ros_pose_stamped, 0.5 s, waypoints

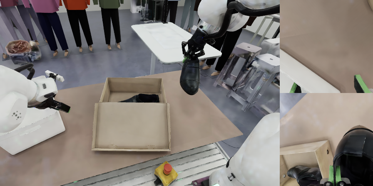R 514 -427 238, 17 28 -94, -46 -83 -33, 4. L 465 227 103, 41 -19 -89, -52 -85 -7, 83. Camera -83 2 617, 72 -22 -66, -28 -96 1
right_pose: {position: {x: 0.5137, y: -0.4270, z: 0.2383}, orientation: {x: -0.955, y: 0.247, z: -0.045, w: 0.160}}
right_gripper: {position: 0.0045}
left_pose: {position: {x: 0.4645, y: 0.2268, z: 0.1034}, orientation: {x: 0.933, y: -0.272, z: 0.231, w: 0.033}}
left_gripper: {position: 0.0828}

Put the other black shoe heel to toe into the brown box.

right_pose: {position: {x: 0.5209, y: -0.3251, z: 0.2455}, orientation: {x: -0.984, y: -0.048, z: 0.009, w: 0.170}}
right_gripper: {position: 0.0000}
